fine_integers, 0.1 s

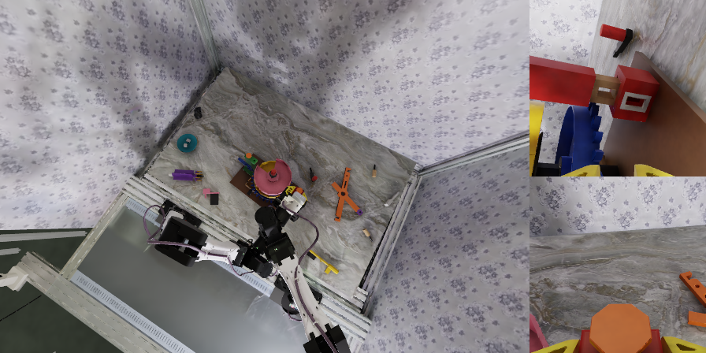R 320 -93 227, 96 -12 -26, -13 -99 0, 32. L 190 -94 78, 96 -18 -22, -26 -27 -93, 13. Camera 168 -44 942, 20 11 -97, 50 -87 0
31964,-9347,22659,24310,-1590,18637,3201,19027,-9413,7798,-15450,13477,-14152,1273

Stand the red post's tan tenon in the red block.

31957,-9366,21964,24311,-1682,18637,0,19025,-9385,7767,-15432,13494,-14122,1217
